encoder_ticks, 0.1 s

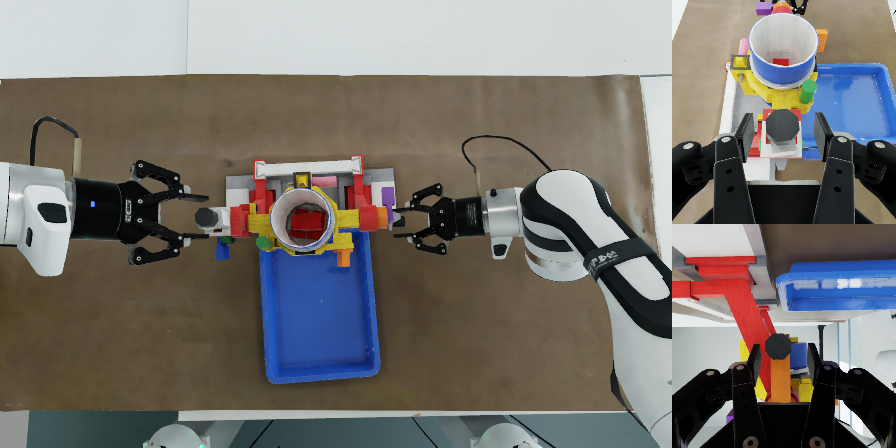R joints 6 15 0 -120 76 111 49, 546 -123 124, -3 90 -43, -100 -3 1, 48. L joints -37 -7 27 -112 -44 107 94, 534 206 318, 2 -71 -70, -100 -4 2, 54. Camera 459 2 858, 12 0 -99, -1 -100 0
2121,2220,2047,687,2913,3307,2610,48,1624,1963,2358,774,1548,3267,3118,54

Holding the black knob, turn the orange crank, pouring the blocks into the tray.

2122,2243,2050,705,2916,3306,2599,48,1623,1971,2357,775,1546,3272,3121,54
